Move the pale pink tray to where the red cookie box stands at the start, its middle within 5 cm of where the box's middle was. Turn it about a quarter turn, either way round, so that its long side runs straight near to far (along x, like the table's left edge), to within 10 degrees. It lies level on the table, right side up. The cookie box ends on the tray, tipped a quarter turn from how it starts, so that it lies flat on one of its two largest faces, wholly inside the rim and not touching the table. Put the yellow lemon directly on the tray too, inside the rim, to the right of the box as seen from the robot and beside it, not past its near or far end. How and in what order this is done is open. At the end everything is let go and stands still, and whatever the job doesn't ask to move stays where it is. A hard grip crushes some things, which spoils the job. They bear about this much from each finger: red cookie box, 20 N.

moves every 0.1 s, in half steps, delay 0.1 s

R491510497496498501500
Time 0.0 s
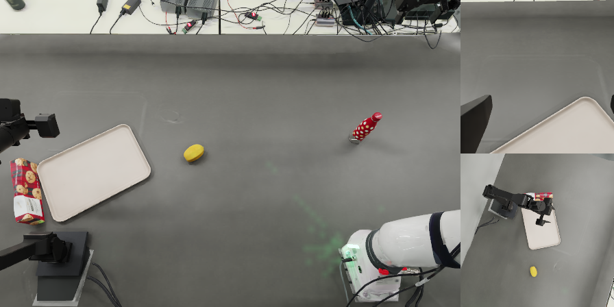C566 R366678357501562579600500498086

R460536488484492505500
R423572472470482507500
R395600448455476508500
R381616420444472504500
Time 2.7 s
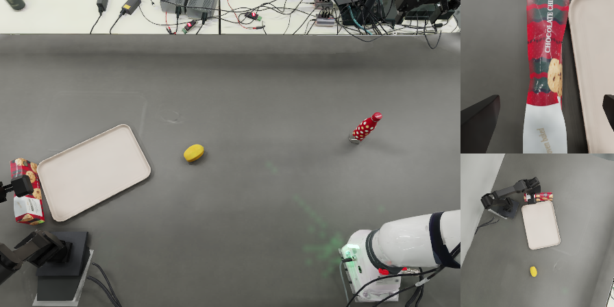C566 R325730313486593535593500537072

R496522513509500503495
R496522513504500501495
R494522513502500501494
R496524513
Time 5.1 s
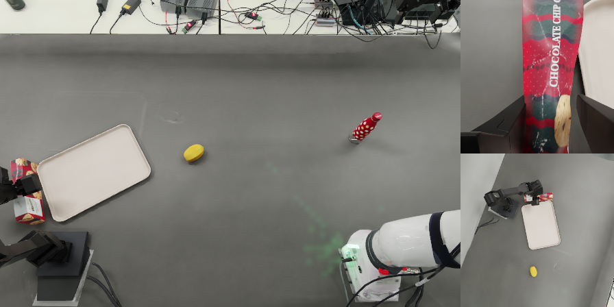C566 R323740319485590540593499537033

R497478501
R497472501
R497472501
R500472500
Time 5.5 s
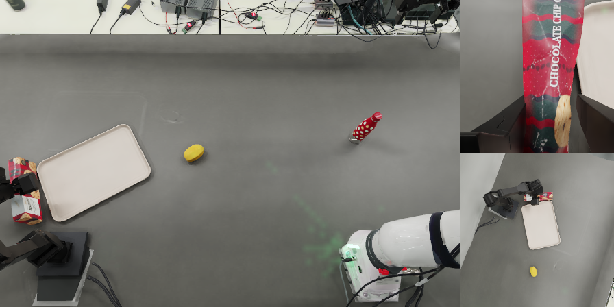C566 R323737319485590540593499537033

R499472502
R499470502
R497470501
R497474501
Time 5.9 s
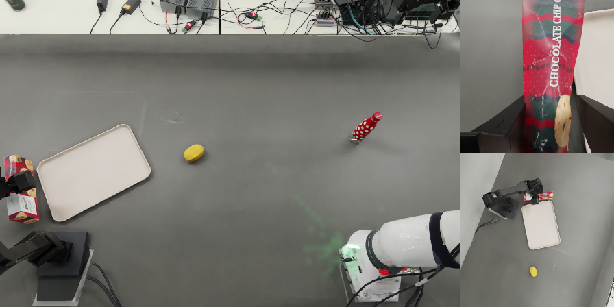C566 R323731319485590540593499537033

R497478501
R499486502
R500492500
R497496501
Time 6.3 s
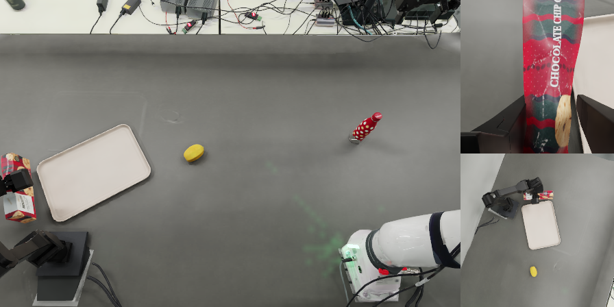C566 R323729319485590540593499537033

R497496501
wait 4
R504500508501506504500
R512502527502524513500
R527502551502546526500
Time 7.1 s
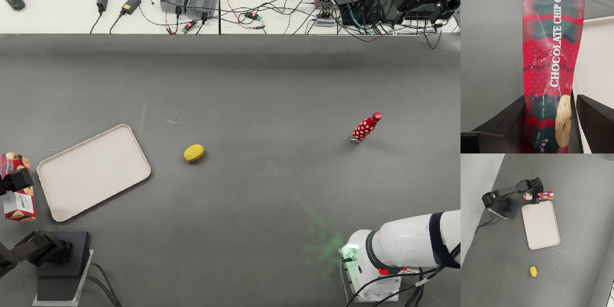C566 R324728321484590542594501534033

R545504572504566537500
R564502587507580547500
R583498593512588553500
R600492591516590554500
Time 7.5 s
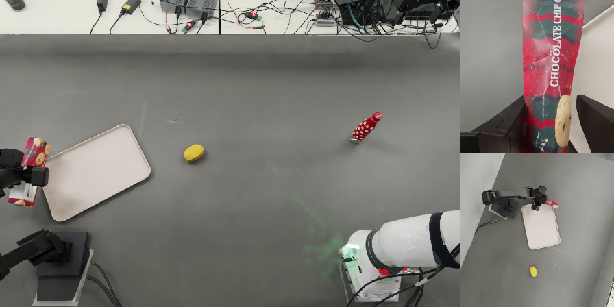C566 R336728338484581556593532481033

R612488580518588554500
R612486561519578551500
R604488543519566542500
R583490528517548531500
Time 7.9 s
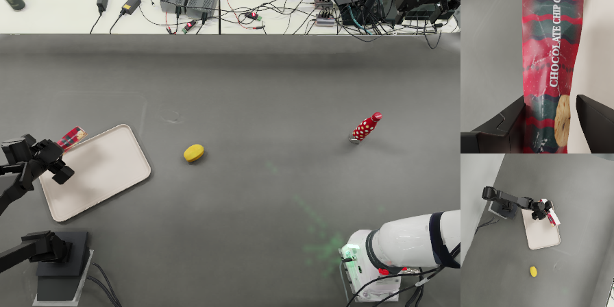C566 R358726351495568573554564444033

R552494513511528518500
R520498504504510508500
hold
hold
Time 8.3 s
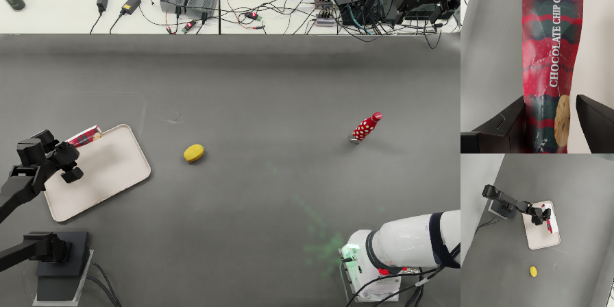C566 R365725353499564577541570442033

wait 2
R500508500
R500516500
R500522500
R500524500
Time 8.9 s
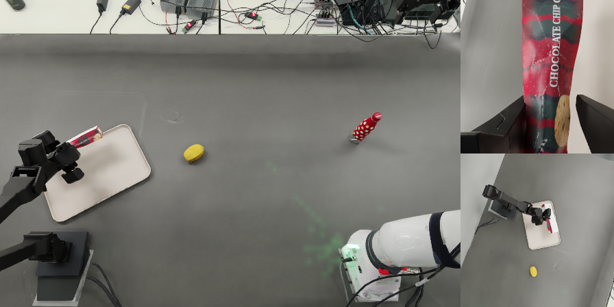C566 R365727353499564577541570442033

R500526500
R500526500
R500528500
R500528500
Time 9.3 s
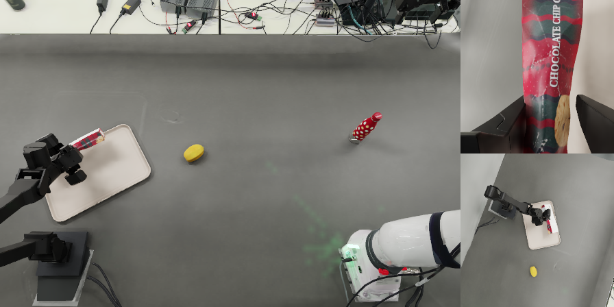C566 R365732353499564577541570442033

R500526500
R501526498
R501524498500500500514
R501522498
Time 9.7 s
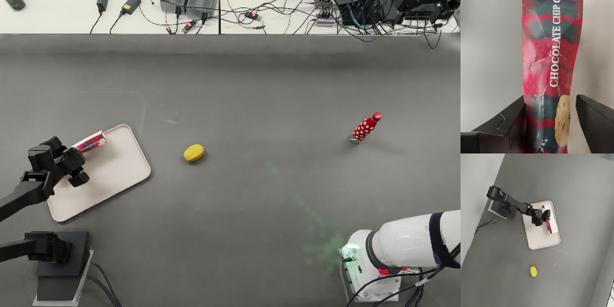C566 R365737353499564577541570442038

R504516495
R506516487500500500494
R510518484500500500505
R512518483500500500506
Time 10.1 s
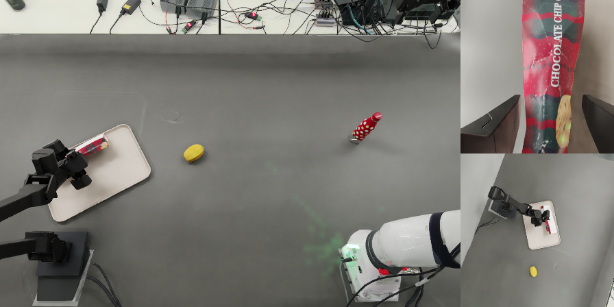C566 R366740351499564577541570442045

R513520481500500500514
R513518481500500500508
R515518482498500499512
R515518480498500499506
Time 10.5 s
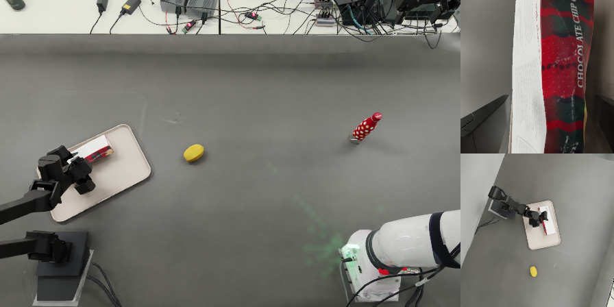C566 R368744348499564577541570442061

R515512480500500500507
R514508477
R516502478
R516500478
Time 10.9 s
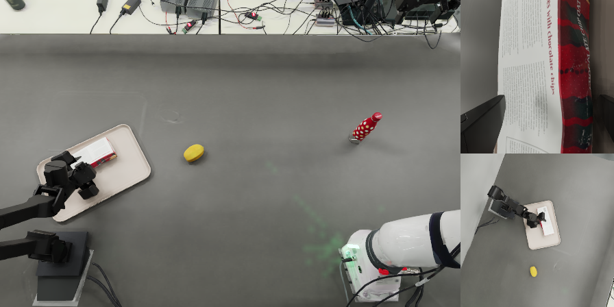C566 R371746344499564577541570441067

R513492481
R510486484
R508478490
R504474495
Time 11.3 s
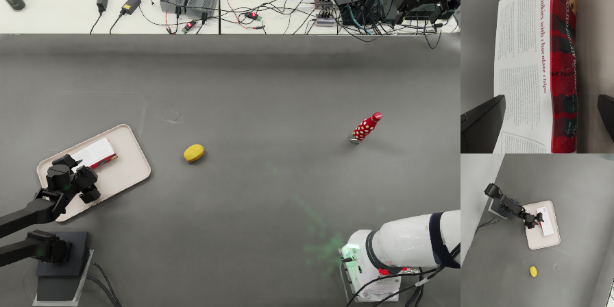C566 R374744340499564576540570441067

R503480499
R501482498500500500496
R503476497
R503482499
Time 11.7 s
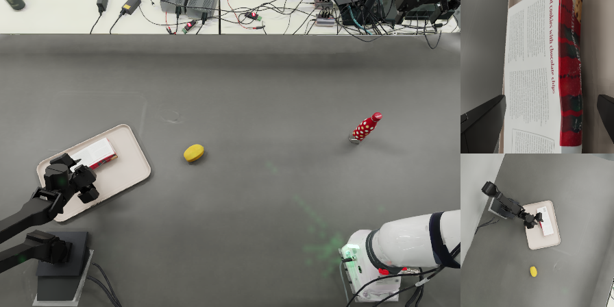C566 R374740339499564576540570441063

R503482497
R503476497
R501474496
R501476498
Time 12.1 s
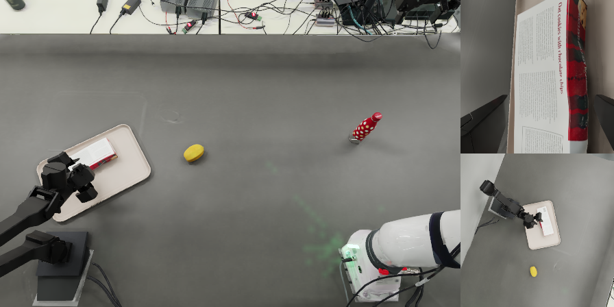C566 R375736339499564576540570441062

R501486498
R500496500
hold
hold
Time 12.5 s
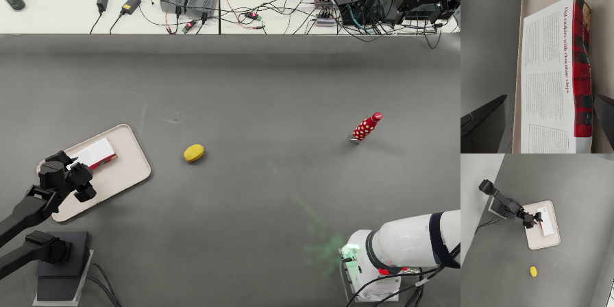C566 R375733339499564577540570441062

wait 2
R505502497498500499500
R520512490489500496500
R539522477477498492500
R552530465470496490500
R556534453464494494500
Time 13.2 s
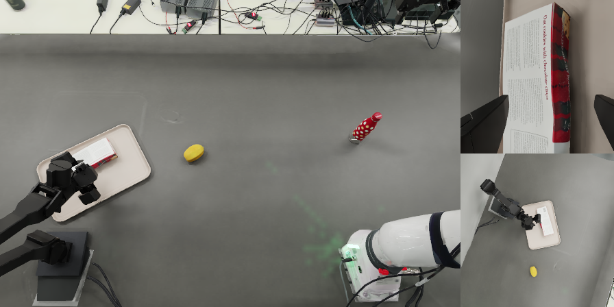C566 R380736335501572569543562435062

R556532441462492500500
R553528431462490506500
R545520429466490512500
R534510431473490516500
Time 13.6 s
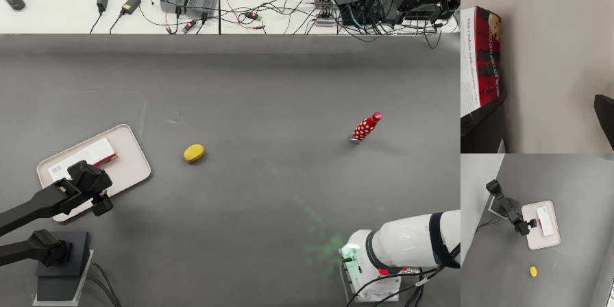C566 R391742323496587548547544423062

R523502438480490521500
R515498448487492519500
R511496461492494516500
R506496477497498509500
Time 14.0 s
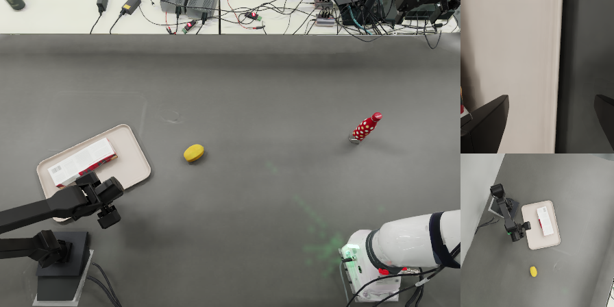C566 R395742311482591537546541421062

R503496492
hold
hold
hold
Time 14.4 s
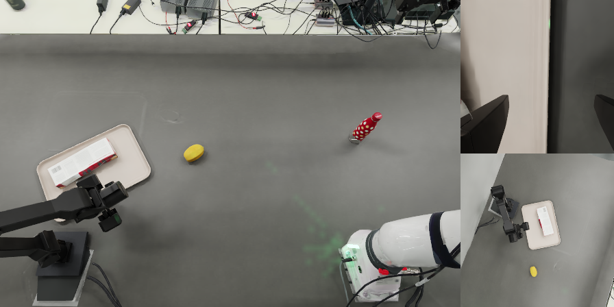C566 R396742310479591536545541421062

hold
R499508504500500500495
R496516505500500500495
R494522506500500500493
R493524508499500502493
R496518507499500502493
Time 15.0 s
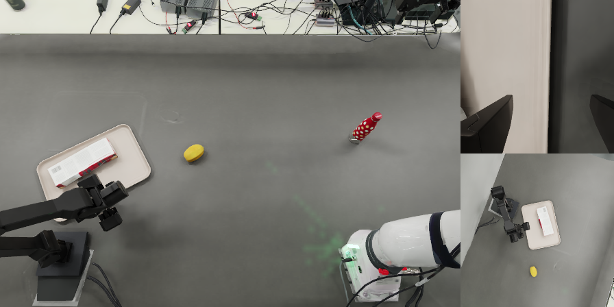C566 R395746311479591536545541421044

R496514505500500500493
R496516507500500500493
R494518506500500500493
R499512504500500500494
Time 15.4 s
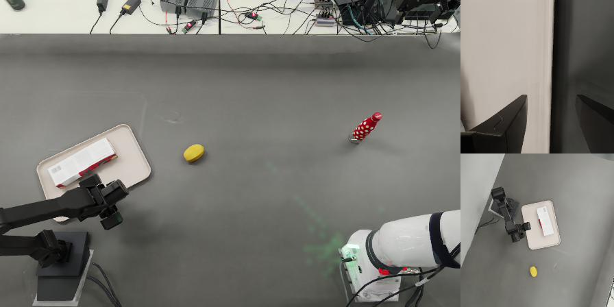C566 R394749312479591536545542421037

R497510503500500500493
R497512503500500500493
R496512505500500500493
R497510503
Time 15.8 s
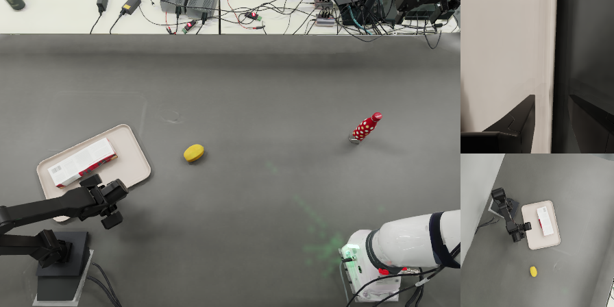C566 R394750313479591536545542421020

R497510503
R499506502
R499506502498500499494
R497508501500500500495
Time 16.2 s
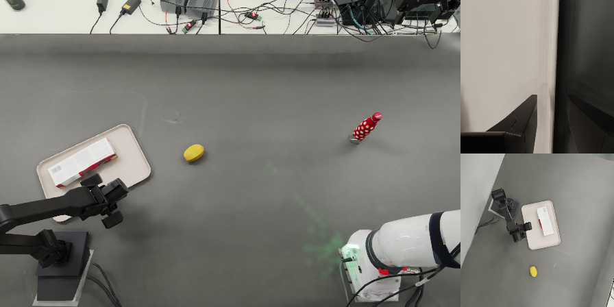C566 R393752314479591536545542421019

R497510501
R497510501
R499506504
R497504501499500502495
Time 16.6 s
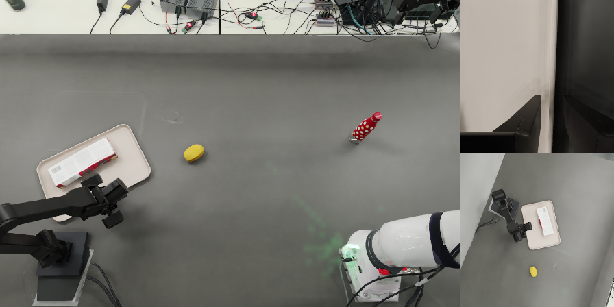C566 R393754314479591536545542421016

R500502500499500502495
R500502500500500500495
R500500500498500499495
R498500499498500499495
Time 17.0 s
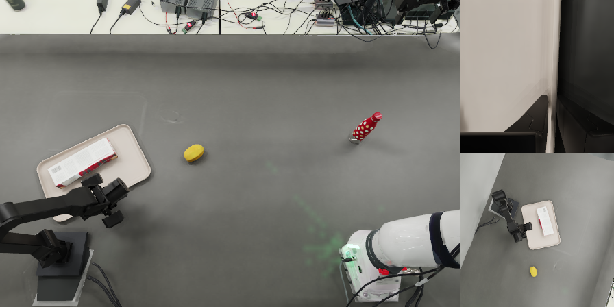C566 R393754315478591536545542422005

hold
hold
hold
R500496500500500500506
R500492500
